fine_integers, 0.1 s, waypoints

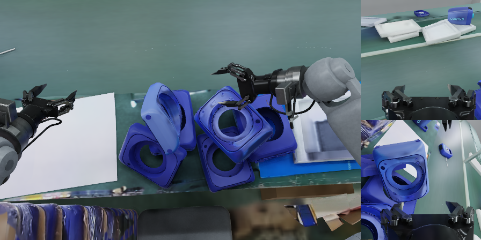R 523 -108 292, 24 76 -60, 74 25 62, 88. L 538 332 312, 78 -20 -59, -26 -97 -2, 88. Camera 182 14 1045, 32 -2 -95, -5 -100 0
52319,-10831,29192,-12725,-23532,-13075,8780,53790,33233,31237,26936,-3627,13649,8780

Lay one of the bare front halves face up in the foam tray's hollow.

51773,-3193,29606,-9637,-25005,-12506,8780,53790,33233,31237,26936,-3627,13649,8780
